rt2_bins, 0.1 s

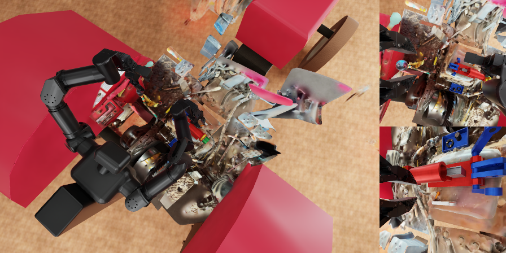R 543 -204 241, -1 -43 -90, 100 -4 0, 31. L 467 173 488, 4 -25 -97, -96 -28 3, 52. Camera 324 -289 1586, 12 10 -99, 66 -76 0

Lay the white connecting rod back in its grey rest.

0 134 134 123 136 127 131 180 128 128 128 128 128 128 124
